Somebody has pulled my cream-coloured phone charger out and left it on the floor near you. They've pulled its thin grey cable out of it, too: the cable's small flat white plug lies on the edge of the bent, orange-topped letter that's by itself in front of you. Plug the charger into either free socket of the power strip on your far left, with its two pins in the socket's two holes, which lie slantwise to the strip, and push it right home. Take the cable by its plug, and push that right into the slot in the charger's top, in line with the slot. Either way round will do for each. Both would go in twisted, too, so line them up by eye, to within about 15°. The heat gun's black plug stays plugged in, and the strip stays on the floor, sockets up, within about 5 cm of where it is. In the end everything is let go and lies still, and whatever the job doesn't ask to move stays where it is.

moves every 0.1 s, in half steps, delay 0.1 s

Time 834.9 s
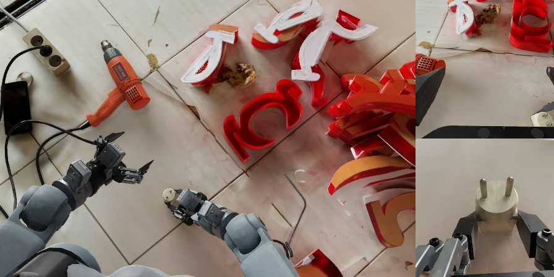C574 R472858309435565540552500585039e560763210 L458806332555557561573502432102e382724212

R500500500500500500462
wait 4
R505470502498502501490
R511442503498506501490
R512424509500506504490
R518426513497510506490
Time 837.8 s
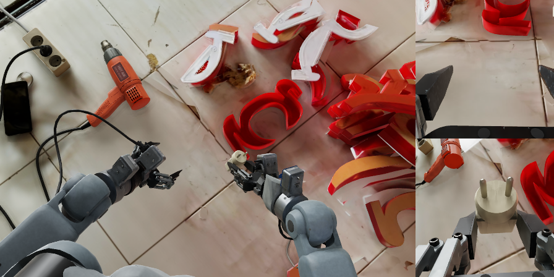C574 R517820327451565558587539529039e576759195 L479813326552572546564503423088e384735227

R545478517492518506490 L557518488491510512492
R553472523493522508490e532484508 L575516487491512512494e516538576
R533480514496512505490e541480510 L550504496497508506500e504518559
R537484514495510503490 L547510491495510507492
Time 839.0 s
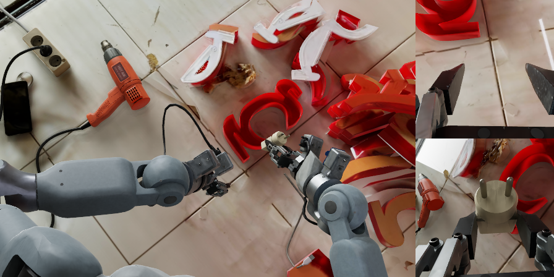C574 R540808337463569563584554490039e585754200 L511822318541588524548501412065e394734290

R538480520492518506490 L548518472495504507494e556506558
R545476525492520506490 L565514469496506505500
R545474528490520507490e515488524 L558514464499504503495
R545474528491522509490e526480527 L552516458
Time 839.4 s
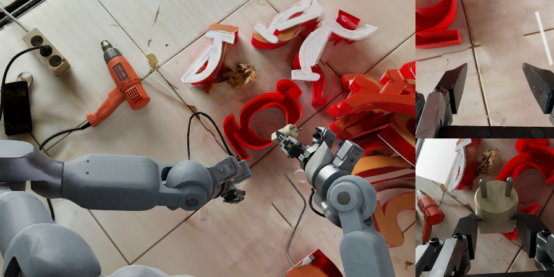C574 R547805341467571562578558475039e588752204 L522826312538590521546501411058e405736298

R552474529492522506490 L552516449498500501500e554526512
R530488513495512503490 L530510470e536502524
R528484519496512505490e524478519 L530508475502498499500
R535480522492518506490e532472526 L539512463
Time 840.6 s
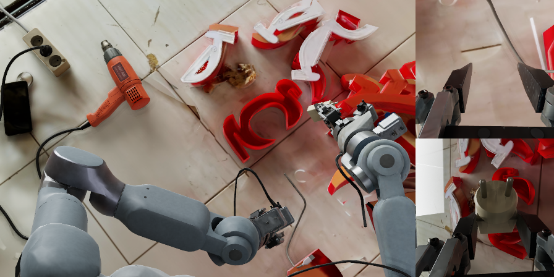C574 R566795352478577560558560444039e597742217 L545832288540589524551501414049e431750297

Re518482504 L549514444501496497500
R506498499 L524514464
L525516466501496497492
L536522460503494496492e546520475
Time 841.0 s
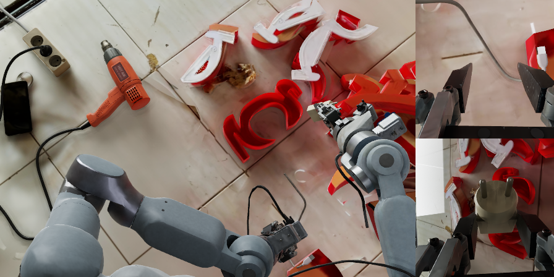C574 R566795352478577560557560444039e599740217 L553834280541587527553501415047e440753293

Re514486504 L541524442501494497495e554522469
Re515484503 L523516467
L515518474502496499495
L515520478502494499495
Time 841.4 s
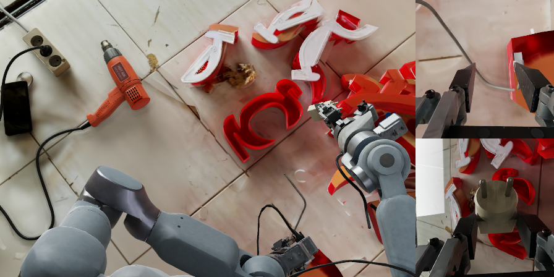C574 R566795352478577560557560444039e601739217 L560837272542586529556500417041e448757288

L515520469500494500500
L512516480502494499500
Re512486505 L508512482
Re512486505 L506510486500498500500
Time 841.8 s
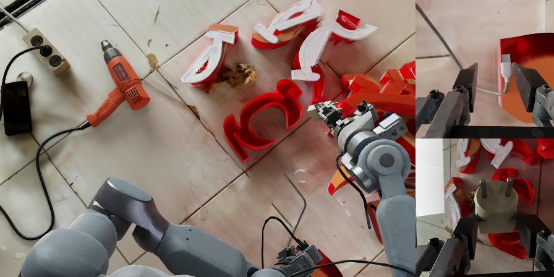C574 R566795352478577560557560444039e601738217 L563840267542585531559500419037e451759283

L508508489502496499500e506510477
L507510487e505510475
L506510486499496498500
L507508492
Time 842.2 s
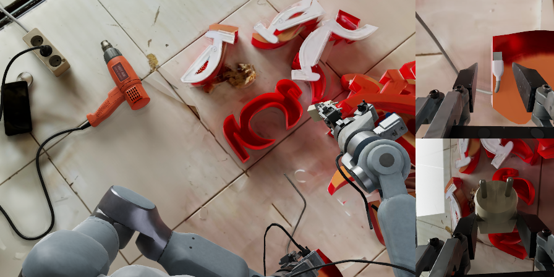C574 R566795352478577560557560444039e603737218 L565841265542585532561500421037e453761280

L505504493
Re507490505 L503502496
Re507490505
hold
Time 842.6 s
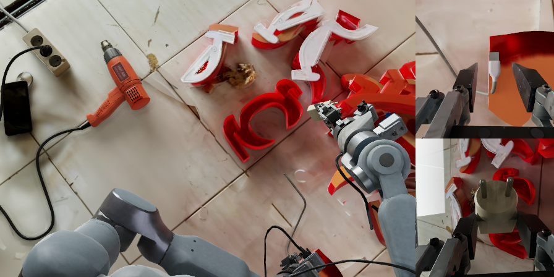C574 R566795352478577560557560444039e603736218 L565842265542585533561500421037e453761279

hold
hold
L501506497
L501512497
L500512500
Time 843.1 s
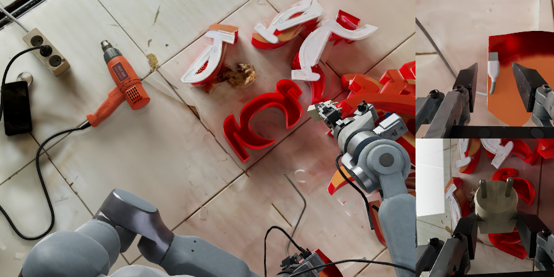C574 R566795352478577560557560444039e603736218 L565843264542585533561500421037e454761278

L500512500501498502494
L500514500500498500494
L499512498
L496514502
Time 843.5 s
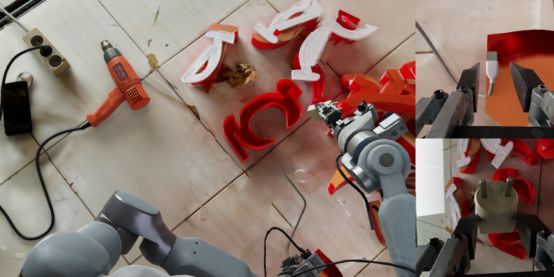C574 R566795352478577560557560444039e603736218 L566845264542585533562499422032e455761278

L498516501
L498514501
L499512498501498502495
L499514498501498502495
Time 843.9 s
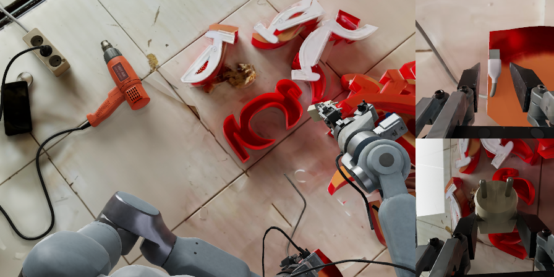C574 R566795352478577560557560444039e603736218 L566848265541585533563500422031e455761277

L499512498
L498510501
L499508498
L499508498e494504489
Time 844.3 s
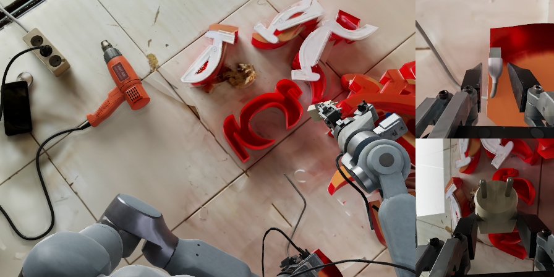C574 R566795352478577560557560444039e603736218 L566850265541585534563500422027e456762276

L499508498
L497508499
L500506500
L498506501
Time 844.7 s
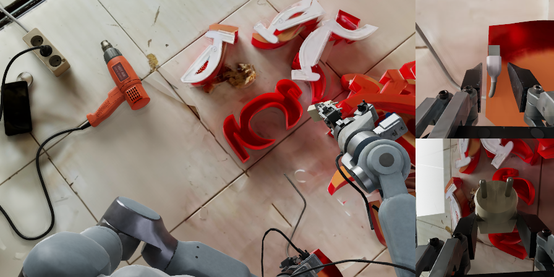C574 R566795352478577560557560444039e603736218 L566851264541585534563500422027e455762275

L500500500
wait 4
L499500503500500500494
L497500504500500500494
L497500504500500500475
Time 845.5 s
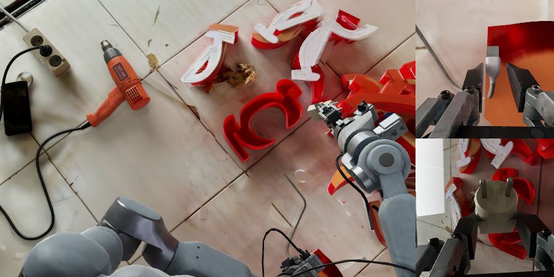C574 R566795352478577560557560444039e603736218 L566851264541585534563500422019e455762275

L499500503500500500478
L499498503500500500486
L499498503500500500486
L499500503502500499486
hold
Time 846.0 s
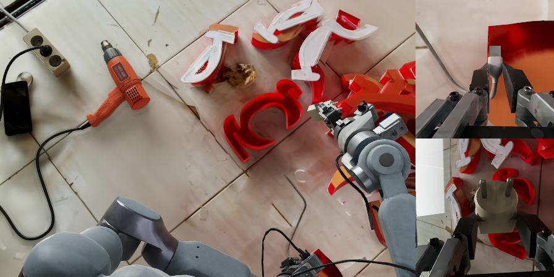C574 R566795352478577560557560444039e603736218 L566850264541585534563500422016e455762275

hold
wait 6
L497466520506502499490
L495430541513504495490
L498422564520504491490
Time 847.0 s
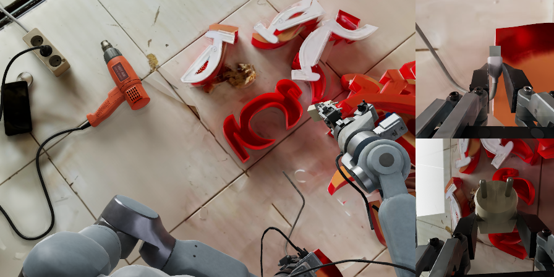C574 R566795352478577560557560444039e603736218 L564845269542582538562504422016e453761277

L497434574525506491490
L489454572523506492490e464490526
L490464569521506493490e466490521
L490474558520504494490
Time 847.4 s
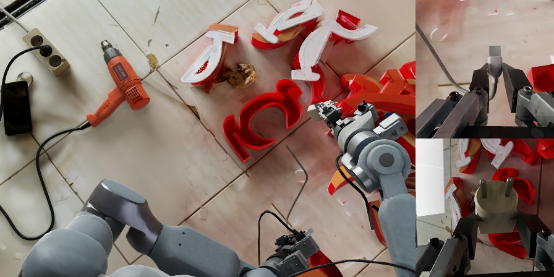C574 R566795352478577560557560444039e603736218 L562835284548572549560514421016e446759284

L492472561520504494490
L491472564521504493490
L491472568521504493490
L491474564520506494490
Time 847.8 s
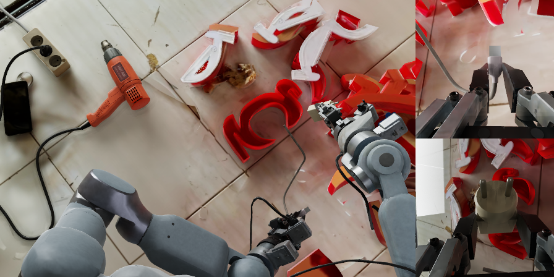C574 R566795352478577560557560444039e603736218 L560830297553562558558524422016e441756289

L490472567521506493490
L491474564521504493490e475488516
L491476564521504493490e476490511
L487476568521504493490
